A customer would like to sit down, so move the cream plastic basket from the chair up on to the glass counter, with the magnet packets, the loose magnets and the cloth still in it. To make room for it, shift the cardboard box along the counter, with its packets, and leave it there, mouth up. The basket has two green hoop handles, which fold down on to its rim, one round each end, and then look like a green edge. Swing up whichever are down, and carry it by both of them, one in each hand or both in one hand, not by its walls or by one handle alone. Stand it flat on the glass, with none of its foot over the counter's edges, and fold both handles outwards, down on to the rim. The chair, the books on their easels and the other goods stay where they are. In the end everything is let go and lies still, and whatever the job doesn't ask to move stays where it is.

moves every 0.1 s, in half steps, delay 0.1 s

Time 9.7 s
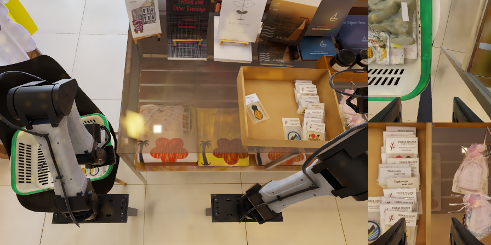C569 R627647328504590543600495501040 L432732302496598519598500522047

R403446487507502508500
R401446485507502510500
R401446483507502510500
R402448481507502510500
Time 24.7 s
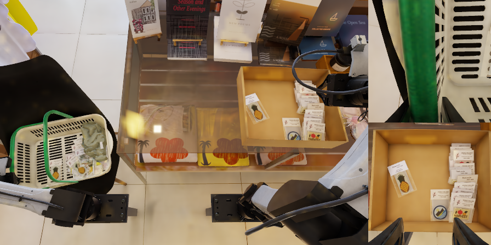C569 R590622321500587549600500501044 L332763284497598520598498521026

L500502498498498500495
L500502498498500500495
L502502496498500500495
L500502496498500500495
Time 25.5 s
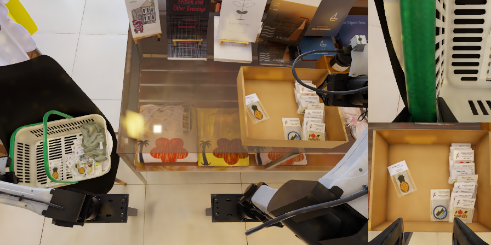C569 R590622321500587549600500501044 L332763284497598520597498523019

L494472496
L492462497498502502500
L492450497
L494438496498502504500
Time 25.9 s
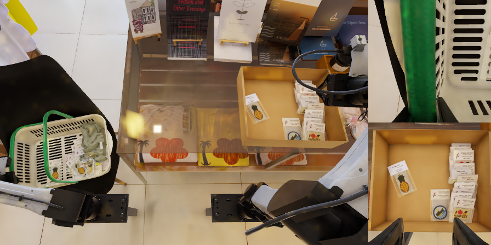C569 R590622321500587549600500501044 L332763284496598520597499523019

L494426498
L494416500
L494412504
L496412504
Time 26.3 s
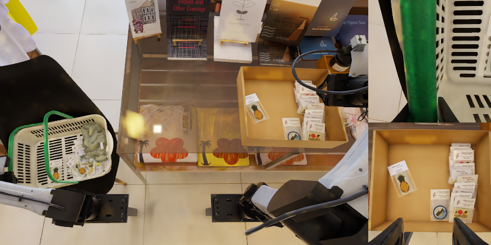C569 R590622321500587549600500501044 L332759283495598519597500523020

L502410506
L505408508502502502500
L511408509
L513412511502502500509
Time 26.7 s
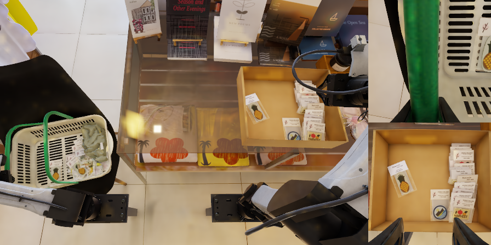C569 R590622321500587549600500501044 L334751283494598519597501524021

L517414513
L521414513
L527416514
L529420514
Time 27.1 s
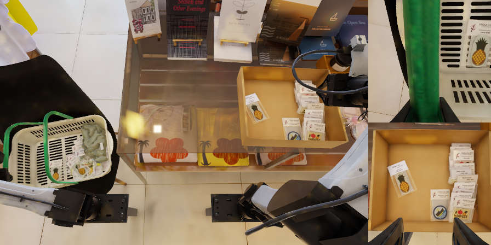C569 R590622321500587549600500501044 L336743284494598519597501523021

L535424516
L539426517
L543432517502500500514
L545438519502500502508
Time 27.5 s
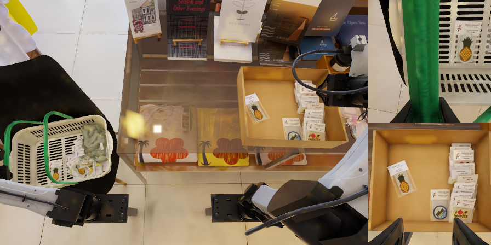C569 R590622321500587549600500501044 L342736285495598519598501522024

L549448518
L549454518
L551462518
L547464519
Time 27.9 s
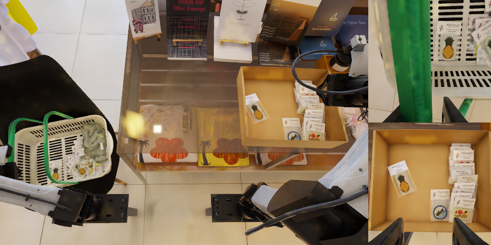C569 R590622321500587549600500501044 L351732287496598519598500521029

L544468521504496506500
L542470523505496508500
L544472525505494508500
L548472525505494508500
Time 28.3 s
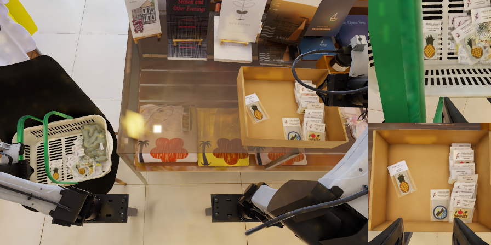C569 R590622321500587549600500501044 L362732289498598519598498521029

L552476524505496510500
L556478526505496510500
L533446520503496510500
L509410513503496510500
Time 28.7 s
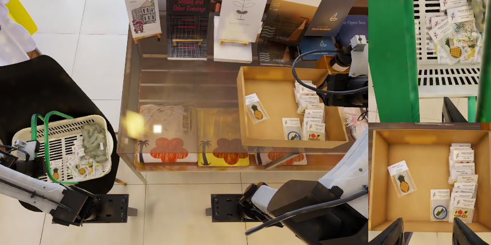C569 R590622321500587549600500501044 L376732292500598519598496520029

L483376513507494512500
L490364507506494506500
L514404521512496499510
L529444538522498492510
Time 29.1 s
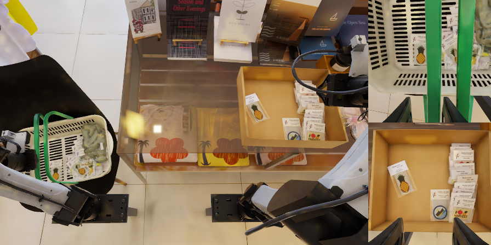C569 R590622321500587549600500501044 L371715296489597524598505522031

L534480554527500492517
L534490560532500494511
L522490561532500498506
L509488547526498500500
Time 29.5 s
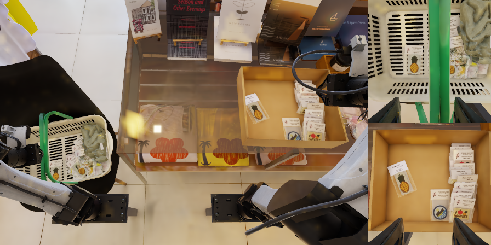C569 R590622321500587549600500501044 L374712301492595532598501522049

L505488544524498502511
L507492538522498500511
L511494535522500498506
L510494533520502499500
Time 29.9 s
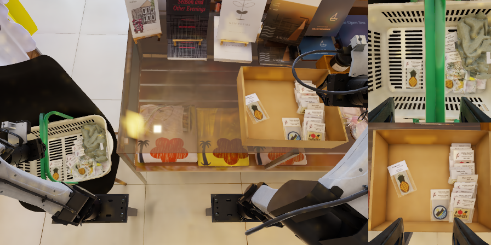C569 R590622321500587549600500501044 L374712306490591539597501523059

L510492533520502501500
L510492533520502501500
L512492531518502501500
L510492527516500499500
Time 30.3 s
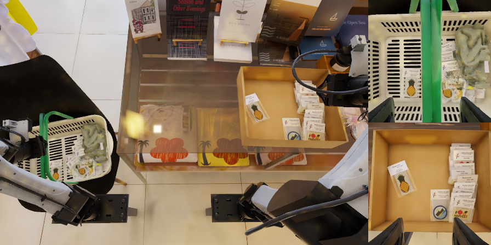C569 R590622321500587549600500501044 L375712310489589545597501523060

L510490521514500499500
L507490516512500499500
L509492511510502497500
L511492509508502497500
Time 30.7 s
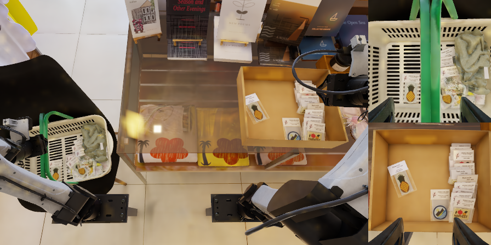C569 R590622321500587549600500501044 L374712311488587547597501523060

L511492509508502497500
L509494507506502498500
L504492506
L500492506
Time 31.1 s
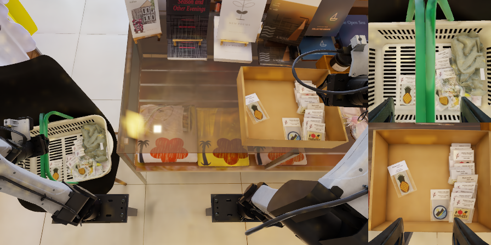C569 R590622321500587549600500501044 L376712312490586549597499523060

L498494504
L498494502
L496494502
L496496500
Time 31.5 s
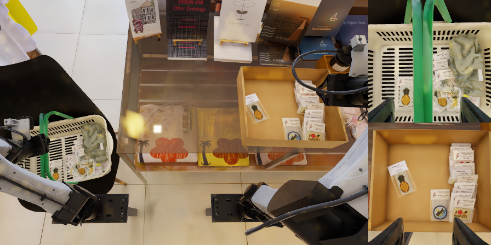C569 R590622321500587549600500501044 L376712313490586550597498522060

L496496500
L496496500
L496496500
L496496500
L496496500
L496496500
L498496500
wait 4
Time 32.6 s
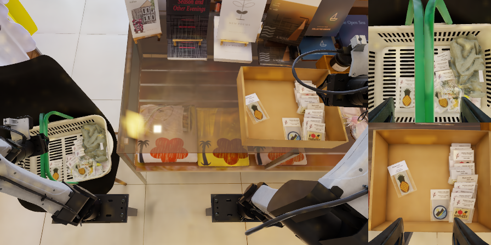C569 R590622321500587549600500501044 L376711313490586550598499522060

hold
L497520510
L496536522498498496500
L494558523
L489576519
L487578509
L482574507500496504500
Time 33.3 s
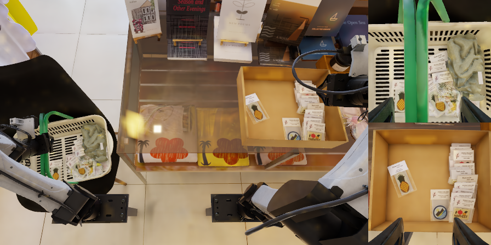C569 R590622321500587549600500501044 L377719315493586550598496521060

L479556512501498508500
L473542514503498510500
L475526514503498510460
L479518510500498506460
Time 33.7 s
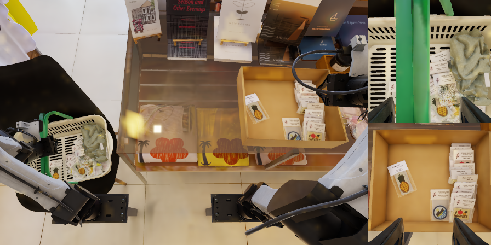C569 R590622321500587549600500501044 L376726316492586551598497521051

L486518503498498504460
L494520500498498500475
L494520500498498500475
L494520500498498500475
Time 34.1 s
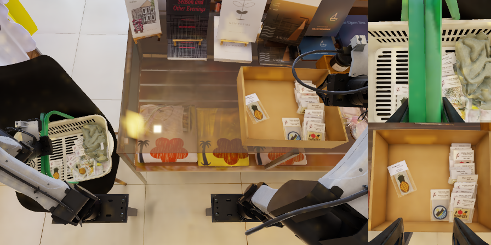C569 R590622321500587549600500501044 L375726316490585551598499522026

L490494505
L484470507500498504490
L488442505
L492416503498498502490
L492384505
L495368508504500500490
L501402508
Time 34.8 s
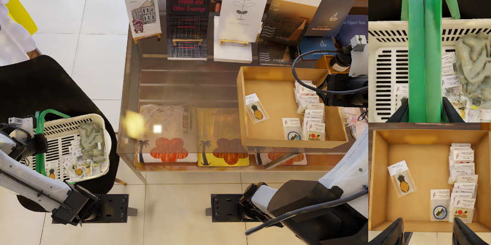C569 R590622321500587549600500501044 L373713316488586549597501523026

L504444506
L508478503502500494490
L506486504502500494490
L499482510
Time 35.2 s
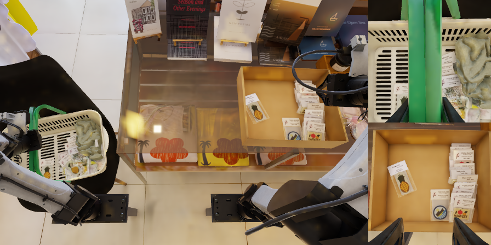C569 R590622321500587549600500501044 L375708315490587547597499523026

L491478515506500502490
L489476517508500503490
L487476517508500503490
L487478517508500503490
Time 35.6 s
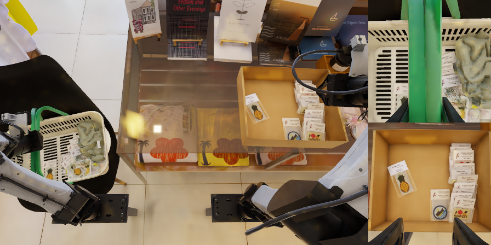C569 R590622321500587549600500501044 L375708315491588547597498523026

L489482515506502504490
L493488513506502502490
L499494508
L502498504
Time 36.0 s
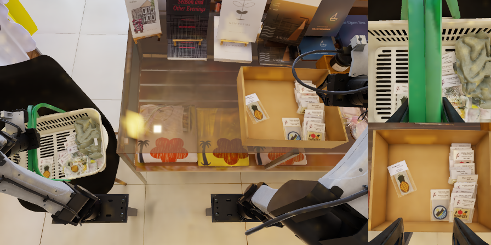C569 R590622321500587549600500501044 L374706316489586549597499523026

hold
hold
hold
hold
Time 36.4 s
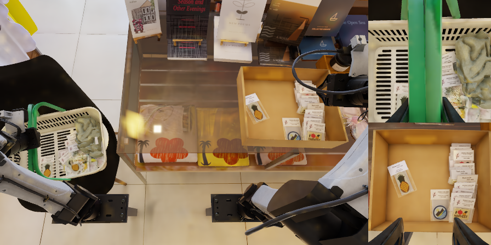C569 R590622321500587549600500501044 L374706317490586550597498523026

hold
L504464498
L506426498
L510388497498502500490
L510372497498502498490
L512372499496504494490
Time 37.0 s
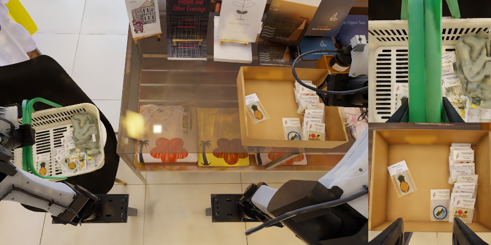C569 R590622321500587549600500501044 L374693317488585551597500523026

L518380495491504491490
L523388490489504485490
L527392488487504483490
L527390488487504485490
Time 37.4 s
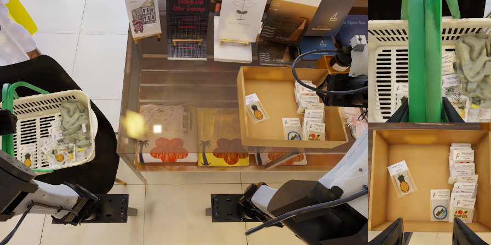C569 R590622321500587549600500501044 L373671319488584552598501522026

L523382490489506487490
L526374494491506491490
L528368496491504493490
L542364501494504494490
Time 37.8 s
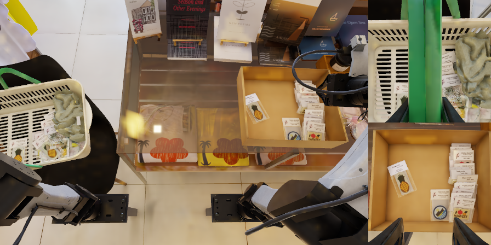C569 R590622321500587549600500501044 L373651320491586550598498521026

L556364500494504494490
L574380501494502494490
L586394500494498496490
L588424498492496497490
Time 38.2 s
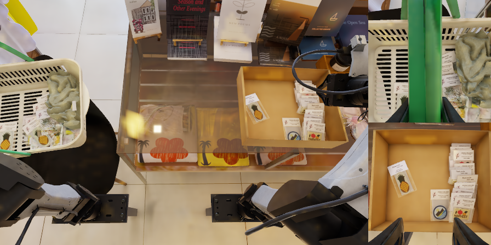C569 R590622321500587549600500501044 L380627324492584554599500515026

L578444494492492497490
L566464495490490499490
L558472498490488503490
L556478502492488505490
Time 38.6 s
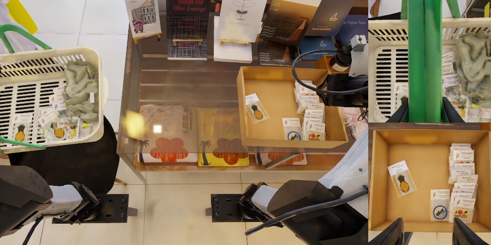C569 R590622321500587549600500501044 L396617326497585553599497512026

L557478506496488506490
L555482508499486508490
L553488512499486508490
L551500514499484508490
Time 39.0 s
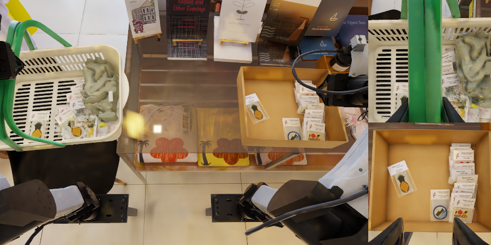C569 R590622321500587549600500501044 L411614328498585552600496509026

L547510517496484506490
L545518519494482506490
L544518523495482508490
L544518525497482510490
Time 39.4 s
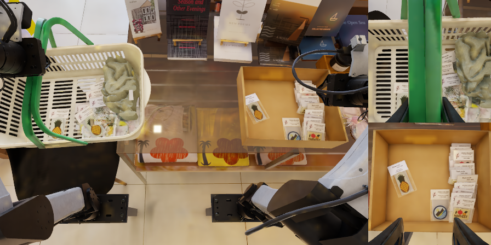C569 R590622321500587549600500501044 L425613329500586551600495507026

L544516527499482512490
L542516529499480512490
L543514535501480512490
L543514539501480514490
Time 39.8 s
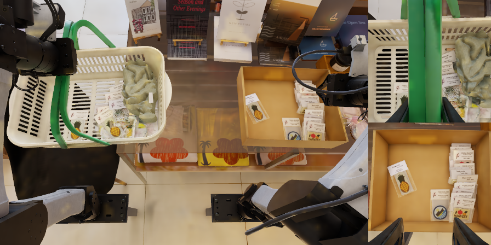C569 R590622321500587549600500501044 L440615330502587549600495505026

L545516545501480514490
L546516551501480514490
L548510553505480514490
L548500553507480516490
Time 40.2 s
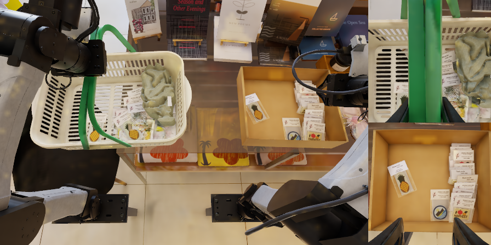C569 R590622321500587549600500501044 L453618331503589545600495504026

L550496553509482515490
L552498552509482515490
L552504550509482517490
L554508548509482517490
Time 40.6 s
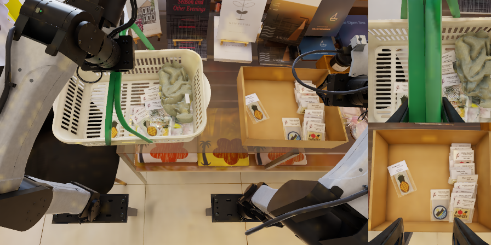C569 R590622321500587549600500501044 L467618335503589545600495503026

L553508546507484520490
L554508548509484519490
L554506548509484519490
L554502548513484517490
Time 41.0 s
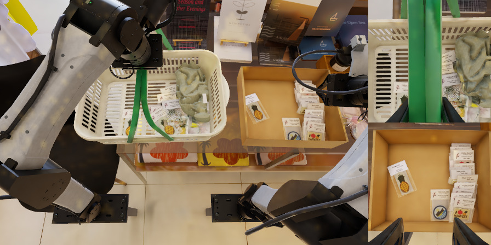C569 R590622321500587549600500501044 L481619337502590544600496503026

L556498548515484517490
L549496547519484513490
L547498547521486511490
L523514542521486511490
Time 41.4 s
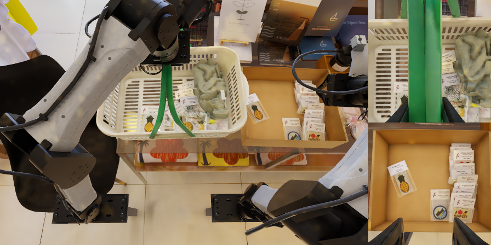C569 R590622321500587549600500501044 L494619339504589545600495502026

L505528542521486513490
L489546541517486517490
L481552539515486519490
L477526536517486517490
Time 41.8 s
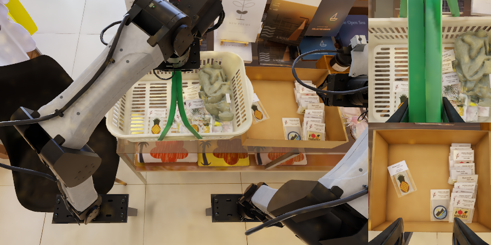C569 R590622321500587549600500501044 L498625340502590544600497503026

L480508533519488511490
L482502533517488509535
L482502533517488509535
L480502532515488511529
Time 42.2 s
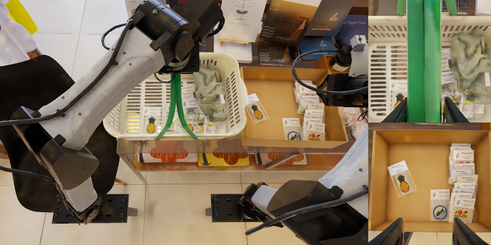C569 R590622321500587549600500501044 L498626340502589546600496504045

L476516524509490517500
L473524520505492520500
L473524516503492520500
L479518514503494518500
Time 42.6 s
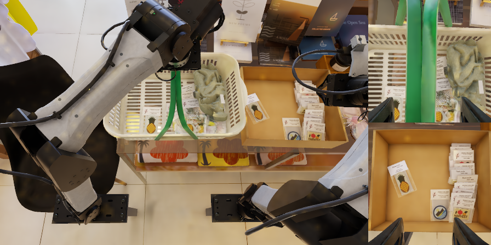C569 R590622321500587549600500501044 L498625342502586550600495505060

L482490503501496514500
L487468493499498512500
L508430473504506504500
L525400452512512495500
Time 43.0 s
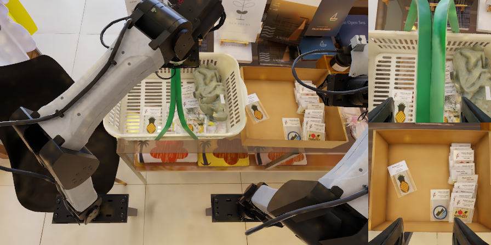C569 R590622321500587549600500501044 L497620344498584554600497507060

L518430451508512497500
L507468463500508502500
L488496479494502506500
L485496485496500506500
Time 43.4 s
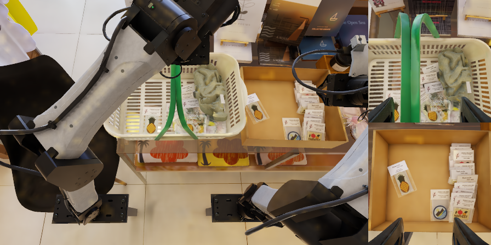C569 R590622321500587549600500501045 L502612339504581558600494501060

L487494487
L489492489
L489492491
L494492494
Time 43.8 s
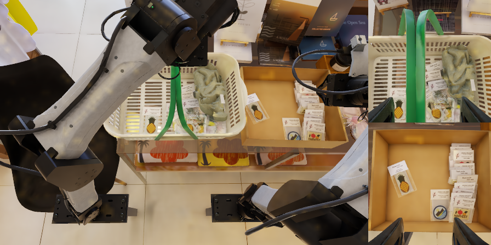C569 R590622321500587549600500501045 L501612338502582557600496502060

L496494496
L500496498
L500496500
hold
